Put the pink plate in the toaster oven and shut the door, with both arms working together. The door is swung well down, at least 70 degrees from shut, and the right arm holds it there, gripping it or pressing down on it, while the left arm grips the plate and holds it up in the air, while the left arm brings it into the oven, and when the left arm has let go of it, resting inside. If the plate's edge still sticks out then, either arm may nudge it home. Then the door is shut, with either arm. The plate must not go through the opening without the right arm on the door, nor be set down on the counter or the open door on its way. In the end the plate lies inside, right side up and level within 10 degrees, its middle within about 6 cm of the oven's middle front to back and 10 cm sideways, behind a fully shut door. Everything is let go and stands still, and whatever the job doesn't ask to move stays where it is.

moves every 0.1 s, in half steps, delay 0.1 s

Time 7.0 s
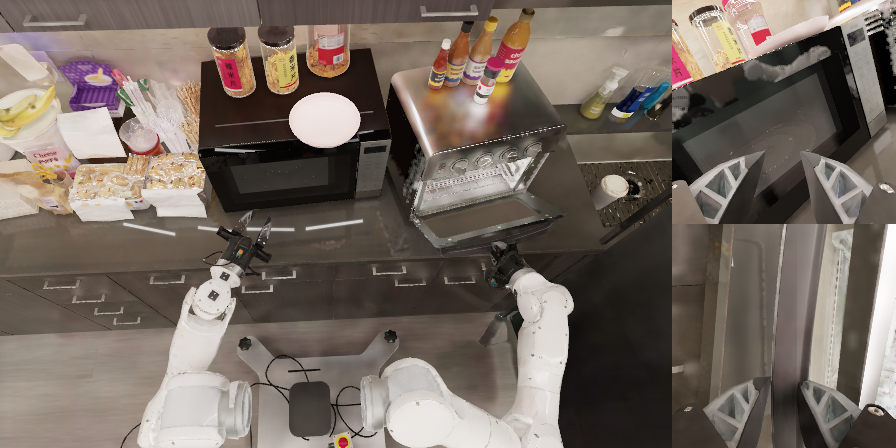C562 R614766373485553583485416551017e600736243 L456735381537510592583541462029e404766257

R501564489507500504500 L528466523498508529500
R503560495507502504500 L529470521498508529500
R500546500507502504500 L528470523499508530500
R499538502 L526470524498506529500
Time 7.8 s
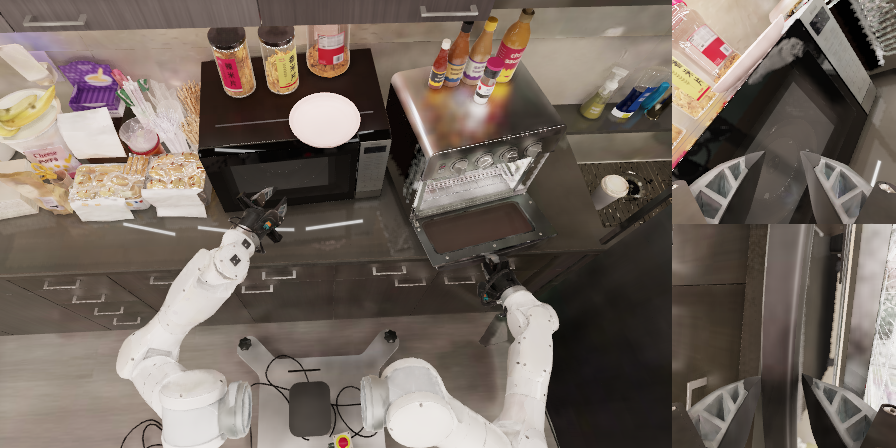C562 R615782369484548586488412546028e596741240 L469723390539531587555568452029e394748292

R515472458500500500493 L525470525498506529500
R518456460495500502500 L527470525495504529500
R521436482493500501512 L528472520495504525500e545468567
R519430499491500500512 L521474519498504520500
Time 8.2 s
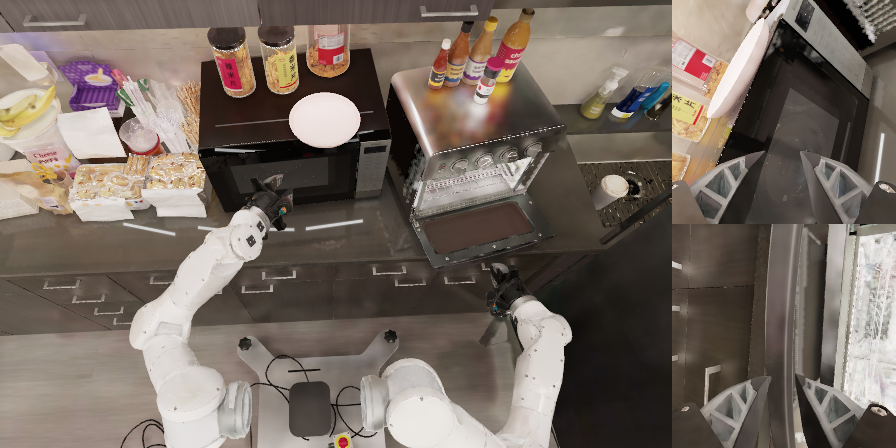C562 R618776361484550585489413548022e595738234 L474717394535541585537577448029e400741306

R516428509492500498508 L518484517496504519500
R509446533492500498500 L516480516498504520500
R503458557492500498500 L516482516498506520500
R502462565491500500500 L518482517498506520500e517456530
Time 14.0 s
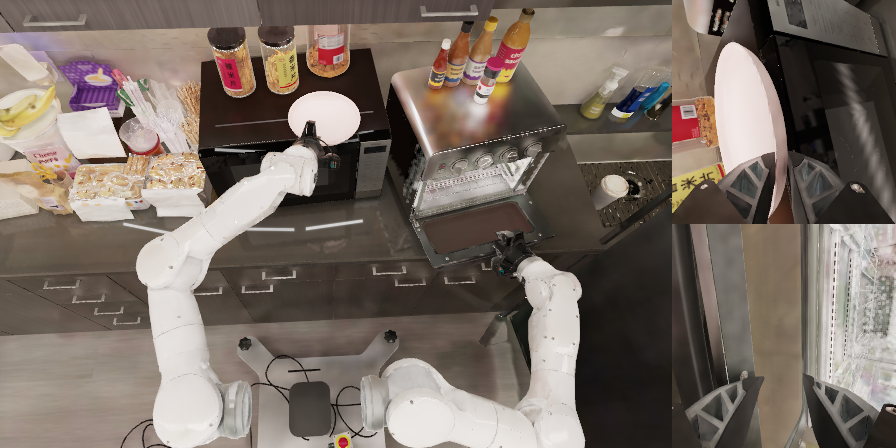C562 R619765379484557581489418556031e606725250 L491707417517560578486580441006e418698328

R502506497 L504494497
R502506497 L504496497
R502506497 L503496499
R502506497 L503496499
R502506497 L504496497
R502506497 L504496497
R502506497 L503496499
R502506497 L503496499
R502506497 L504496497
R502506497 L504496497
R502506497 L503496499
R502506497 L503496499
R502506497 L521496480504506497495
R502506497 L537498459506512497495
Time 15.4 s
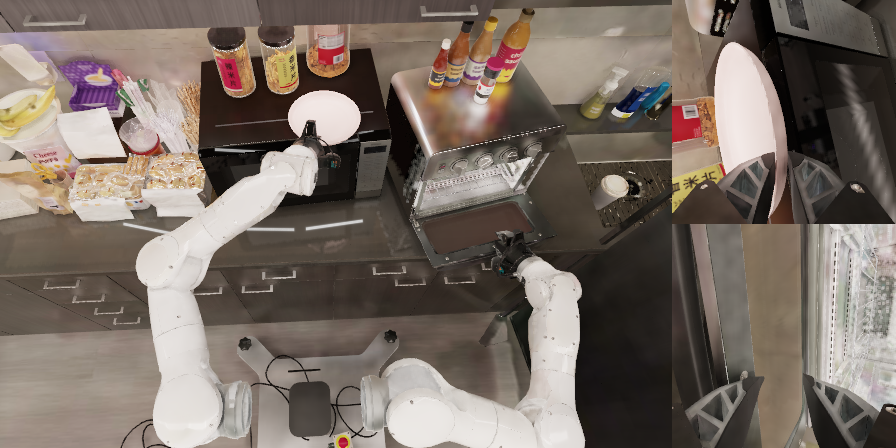C562 R619765379484557581489418556031e606725250 L492707416518560578486580442006e418698328

R502506497 L547500446509514496495
R502506497 L548498444509514496495
R502506497 L545498449509514496495
R502506497 L542498450511512497495
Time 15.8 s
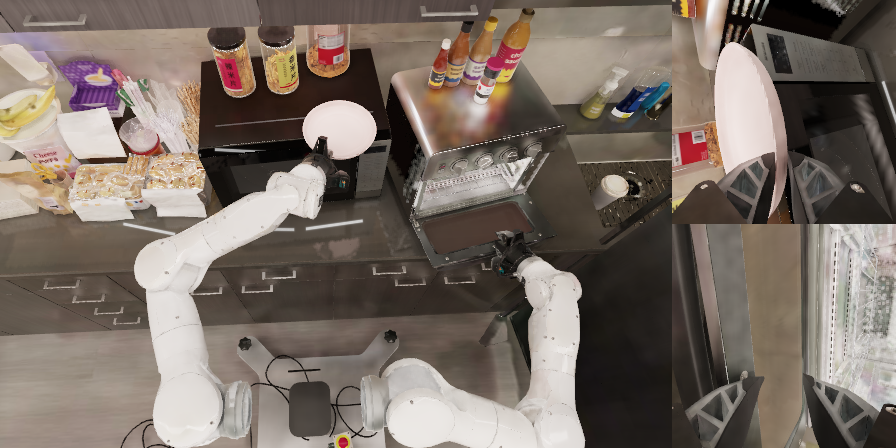C562 R619765379484557581489418556031e606725250 L502707405528555579483584448006e416702327

R502506497 L544500447511512497495
R502506497 L550500443511516497495
R502506497 L532500463505510498495
R502506497 L531498462506508497495
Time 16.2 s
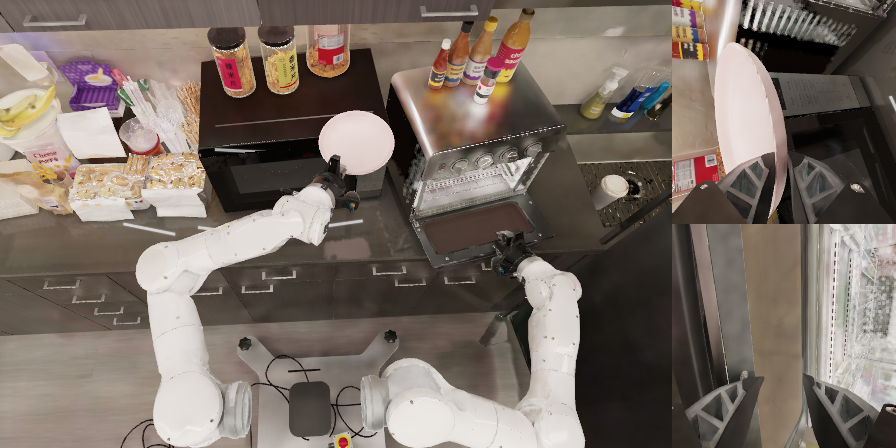C562 R619765379484557581489418556031e606725250 L509707396535549580481587454006e415705327

R502506497 L542498450509512496495
R502506497 L550504439509516496495e514534503
R502506497 L533500461506510497495e514530503
R502506497 L532504460505508498495
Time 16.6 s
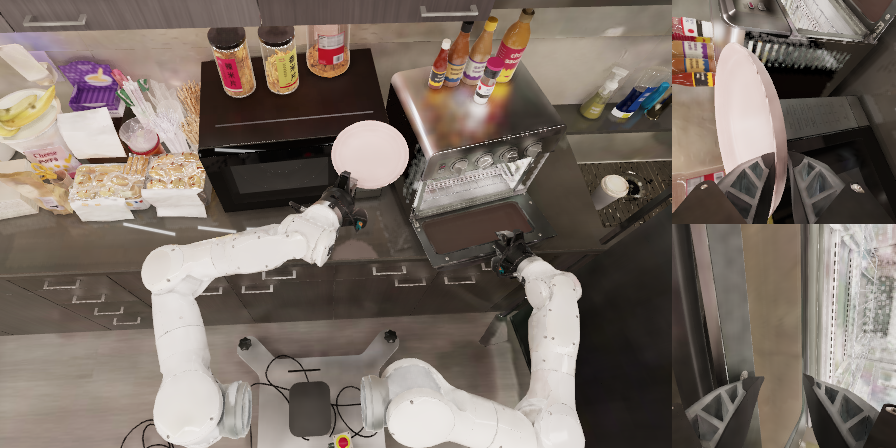C562 R619765379484557581489418556031e606725250 L517708386543544579480590460006e417709327

R502506497 L537506450508510498495
R502506497 L547514437506514497495
R502506497 L530506459504508497495e518528501
R502506497 L527510460504508500495e520530502
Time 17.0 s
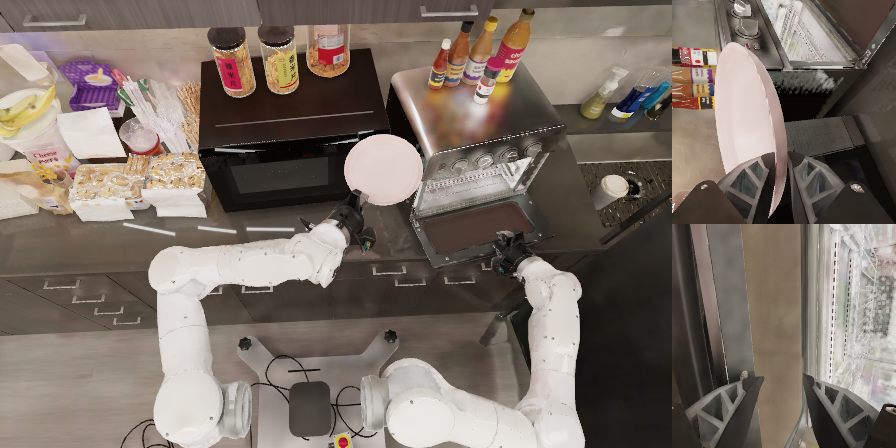C562 R619765379484557581489418556031e606725250 L523710377547540578480591465006e419712328

R502506497 L534518448504508497495
R502506497 L540526437504510497495
R502506497 L525516459503508499495
R502506497 L523520460
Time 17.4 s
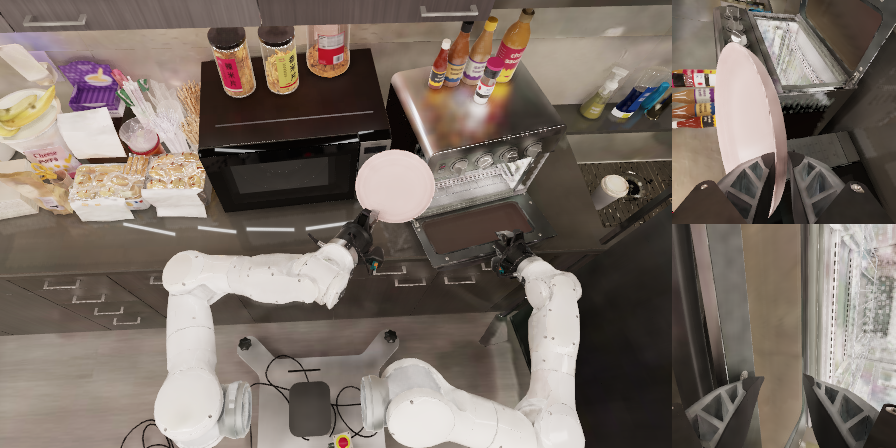C562 R619765379484557581489418556031e606725250 L530715367552538576478592468006e424721327

R502506497 L527526451501506498495
R502506497 L535536437498510499495
R502506497 L519520462
R502506497 L528526467
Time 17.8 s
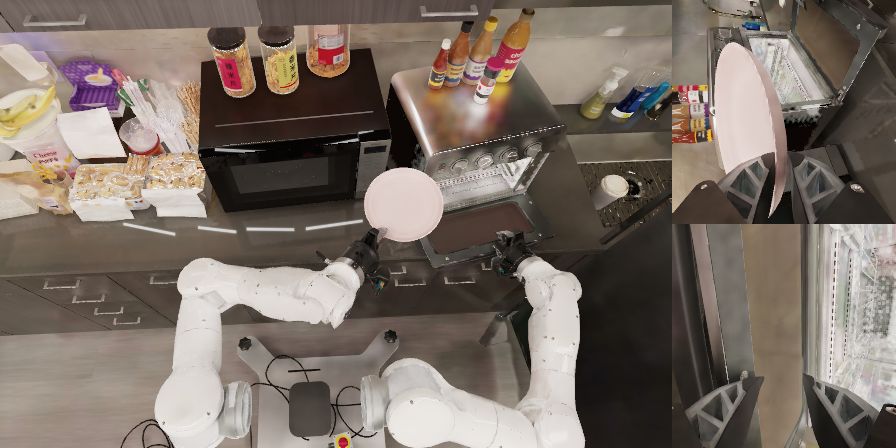C562 R619765379484557581489418556031e606725250 L535721358555538574477592469006e430729326

R502506497 L538534469501504498495e537548484
R502506497 L546548459499508502495
R502506497 L526526478
R502506497 L532526495e534550473
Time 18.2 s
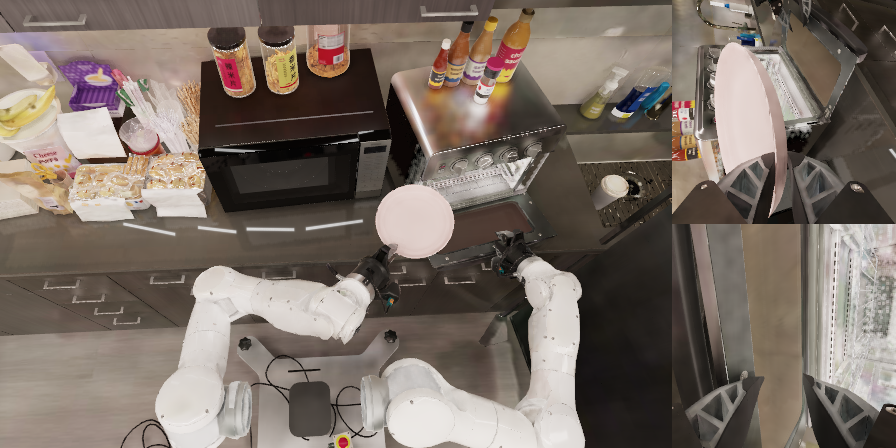C562 R619765379484557581489418556031e606725250 L541727352557538573476592470006e436736323

R502506497 L548536504501502498495e547568462
R502506497 L555548501
R502506497 L533526503
R502506497 L533524511e534542464
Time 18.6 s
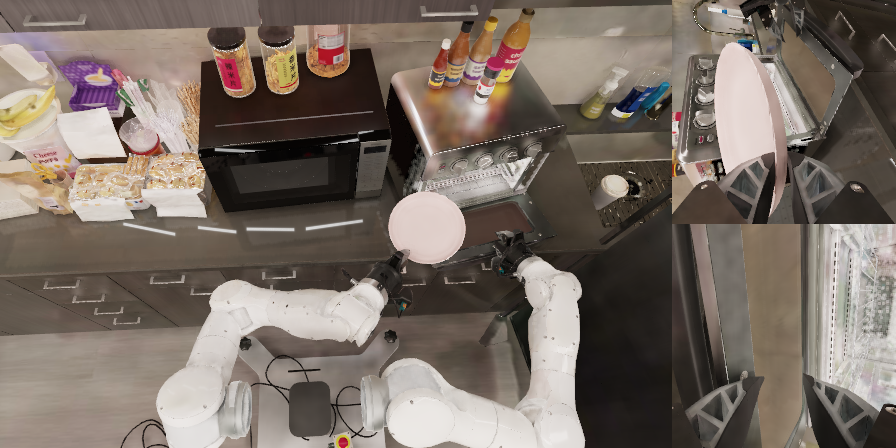C562 R619765379484557581489418556031e606725250 L551736352558538572476592470006e444746317

R502506497 L547530522500502500495e545552452
R502506497 L552544525
R502506497 L530524519
R502506497 L531526518e530522471
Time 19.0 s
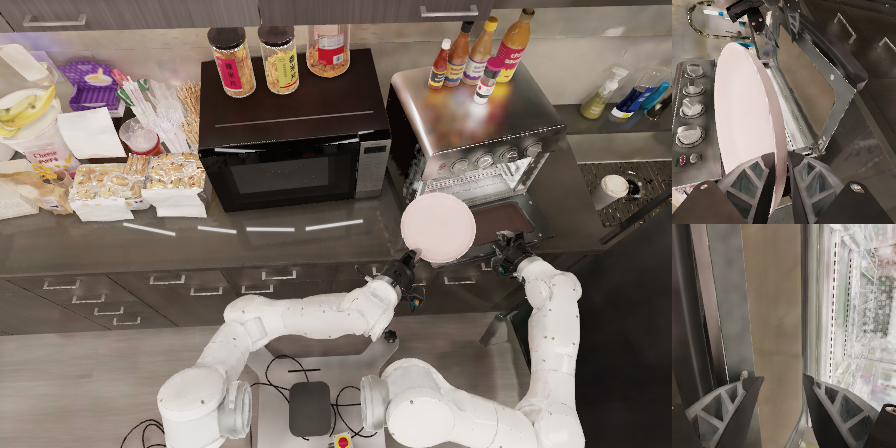C562 R619765379484557581489418556031e606725250 L559742357558539572476592470006e451752310

R502506497 L547532522e543524465
R502506497 L550540526497500501495
R502506497 L549534532
R502506497 L549532535
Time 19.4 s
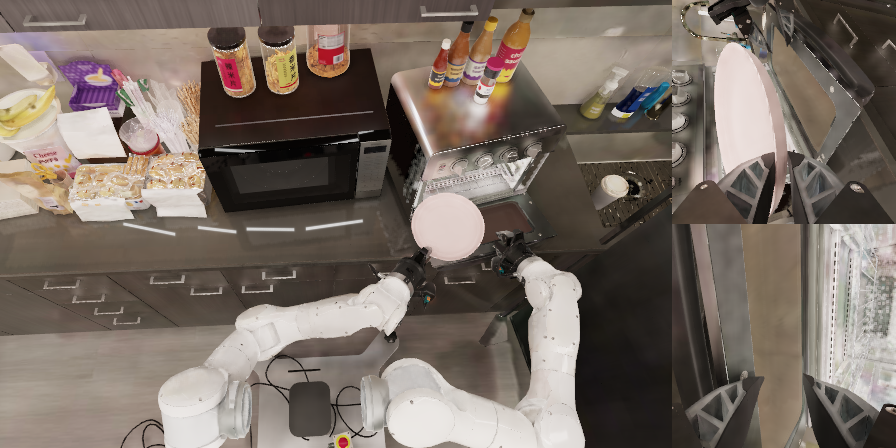C562 R619765379484557581489418556031e606725250 L568748361559539571475592471006e458755306

R502506497 L542528531
R502506497 L542522535
R502506497 L544516541
R502506497 L527512529
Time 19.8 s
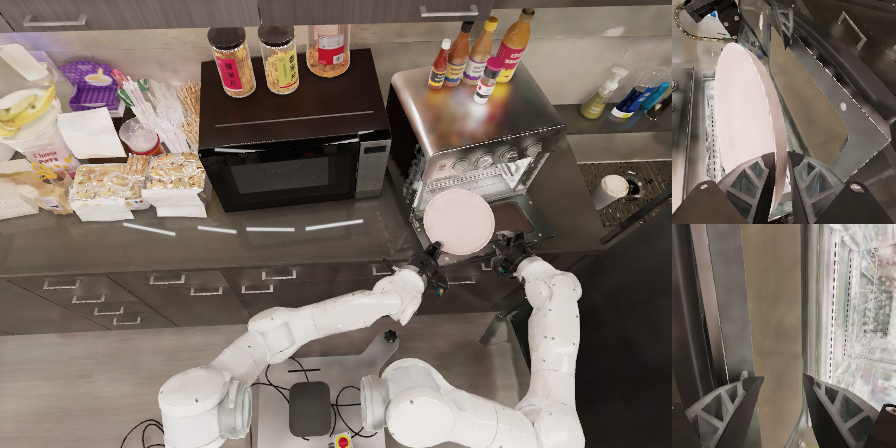C562 R619765379484557581489418556031e606725250 L579754369559539571475592470006e466752304

R502506497 L516508529
R502506497 L516502532e511476518
R502506497 L514502533e507474520
R502506497 L509502521
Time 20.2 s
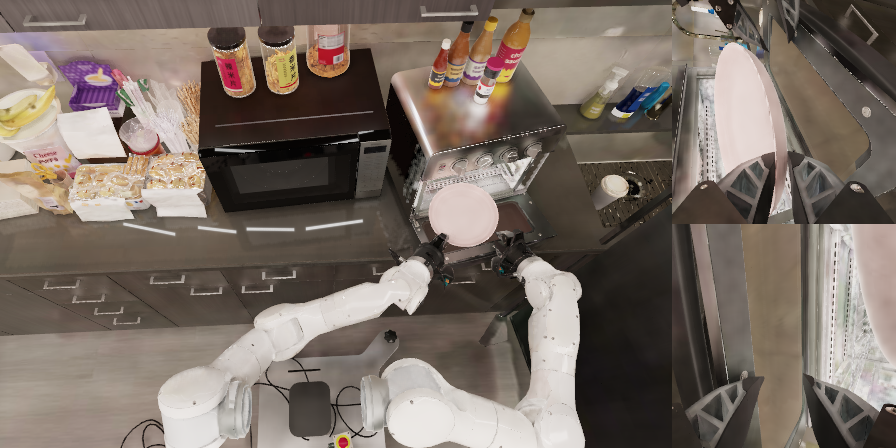C562 R619765379484557581489418556031e606725250 L582755374558539571475592470006e469749305

R502506497 L506500515
R502506497 L503496515
R502506497 L502496517
R502506497 L501496514e495484518
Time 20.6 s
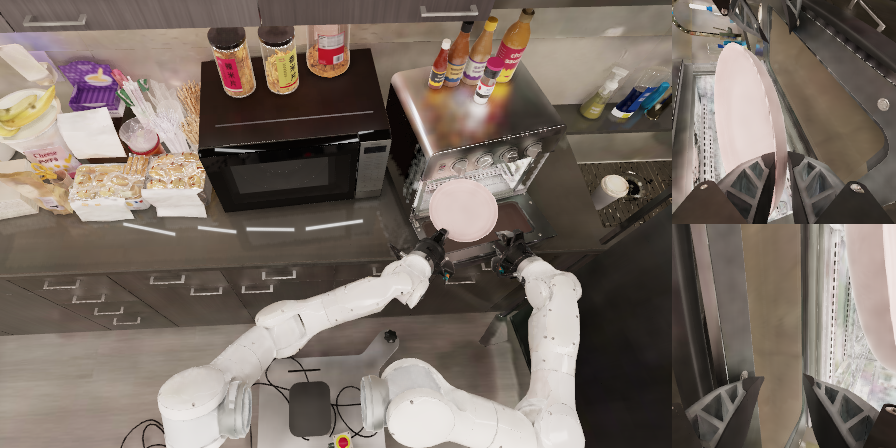C562 R619765379484557581489418556031e606725250 L583756378558539571475592470006e470747307

R502506497 L501496514e494482519
R502506497 L500498516
R502506497 L500500512
R502506497 L502496505
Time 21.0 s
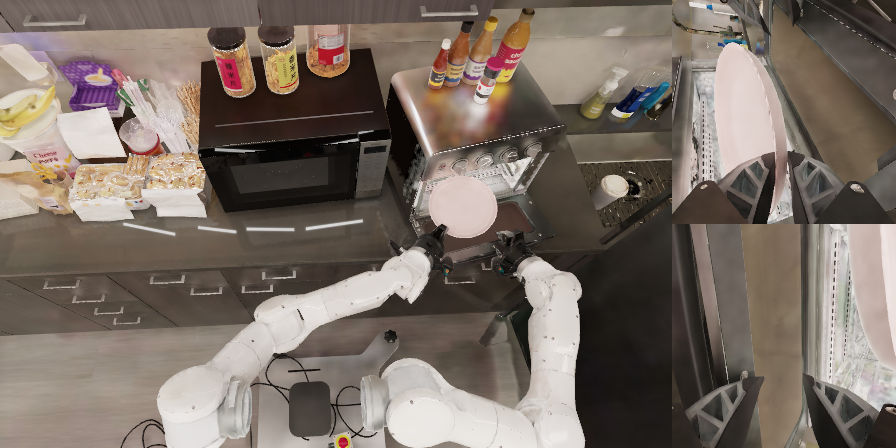C562 R619765379484557581489418556031e606725250 L582757381558539571475592470006e470745309

R502506497 L502494501
R502506497 L503494499
R502506497 L503494499
R502506497 L503496499
R502506497 L503496499
R502506497 L503494499
R502506497 L503494499
R502506497 L503494499
R502506497 L503494499
R502506497 L503496499
R502506497
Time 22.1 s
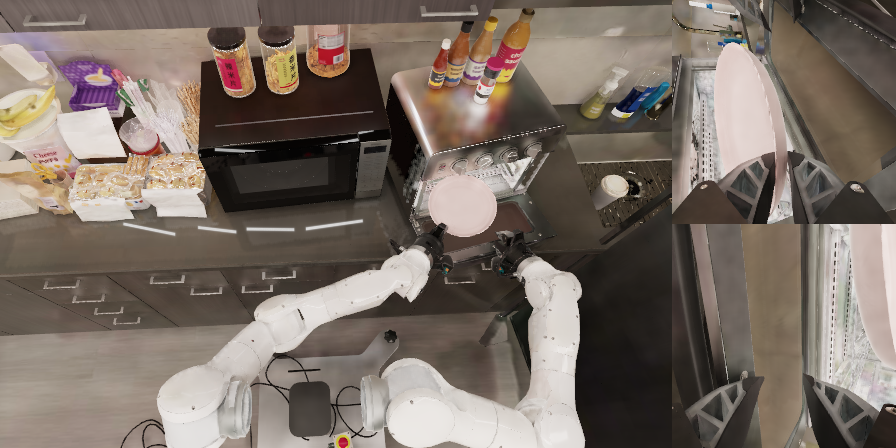C562 R619765379484557581489418556031e606725250 L582756382558539571475592470006e470744309

R502506497
R502506497
R491506495 L501498510498502499508
R481508494 L501498523
R468508496 L494498536
R460510498 L492500535
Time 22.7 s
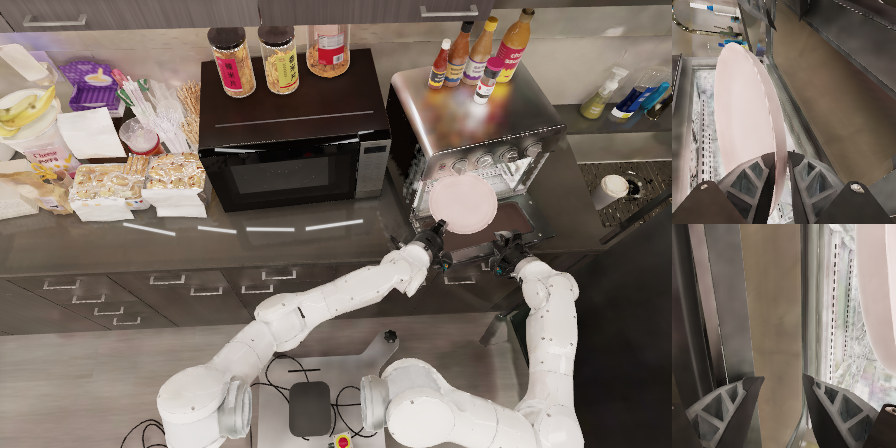C562 R617765379485557581489418556031e606726250 L583756385559539570475592470006e470743310

R458510501 L489500540
R459510507 L488500542e495476520
R464508512 L486500545e494472522
R463508516 L484502548
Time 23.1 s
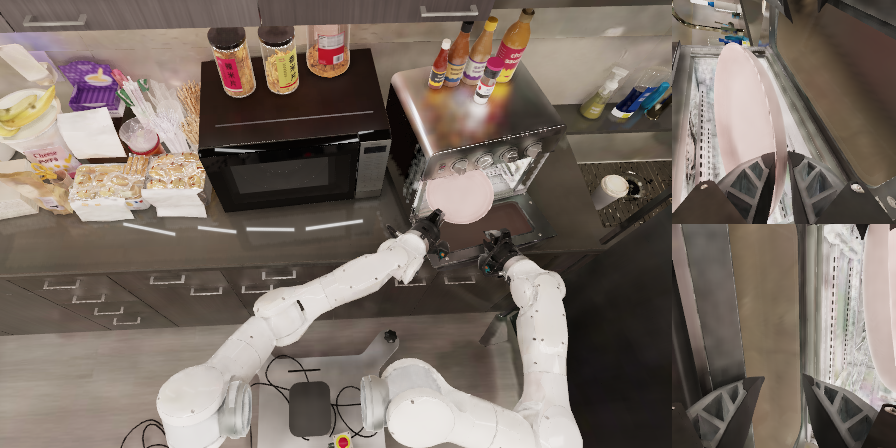C562 R610766381485557581489418556030e606726250 L581755394560539570475592470006e470739313

R468504521500498500506 L485504542
R469502522500498500506 L487502536
R475500525500498500512 L492500530
R476498526500498500510 L491500527
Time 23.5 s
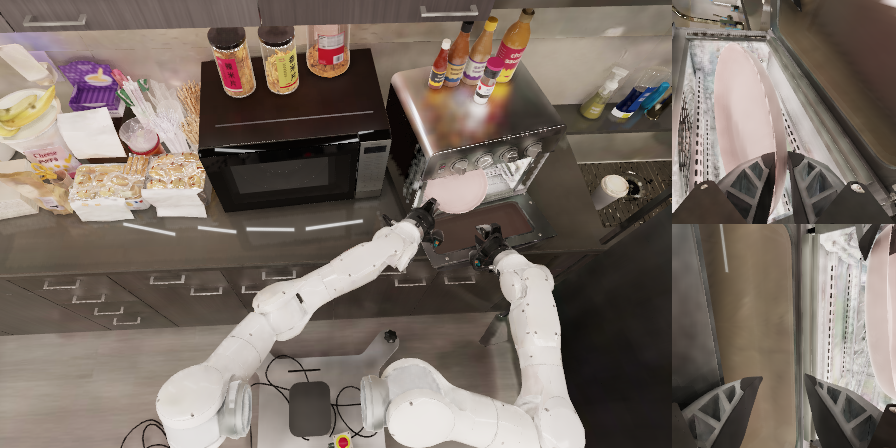C562 R605766385485557581489418556036e607724253 L578756401559539570475592470006e470736315

R483496527499500502515 L494500515502498501514e496482511
R484496528499500502511 L497500505e493486512
R488498530500498500516
R491498529500498500511 L496502503500500500496
